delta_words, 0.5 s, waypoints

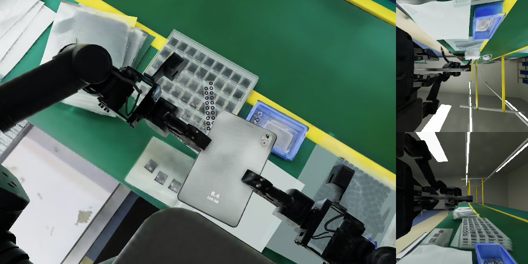R 102 682 68, -83 -1 56, -2 100 0, 8. L 8 687 139, 83 2 -56, 1 -100 -1, 36. Camera 899, 0 97 23, 100 0 0

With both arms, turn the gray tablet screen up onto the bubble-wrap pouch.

R right 4 down 3 away 1 tipright 1 close 8 L right 15 up 3 near 10 tipright 1 close 36
